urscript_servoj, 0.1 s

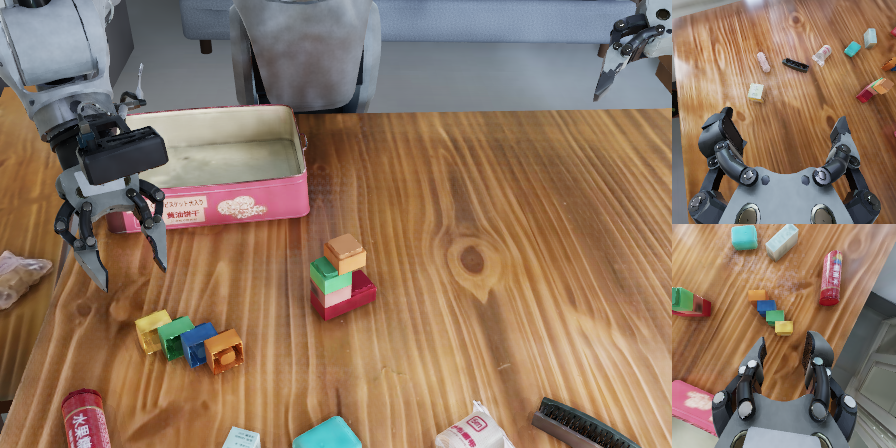R joints -76 -77 82 -95 -75 -17 53, 504 -169 72, 64 33 -70, 45 -89 0, 52. L joints 83 -84 -116 -117 62 -35 -69, 457 343 215, 78 -22 -59, -29 -96 -2, 121. Camera 992 -11 524, -78 6 -63, 6 100 1
servoj([-1.3279, -1.3526, 1.4284, -1.6628, -1.3092, -0.2976, 0.9263]) # right
rq_move(146) # right
servoj([1.4564, -1.4588, -2.0223, -2.0370, 1.0775, -0.6080, -1.2069]) # left
rq_move(0) # left

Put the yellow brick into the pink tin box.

servoj([-1.3165, -1.3542, 1.4189, -1.6360, -1.3128, -0.3110, 0.9095]) # right
rq_move(148) # right
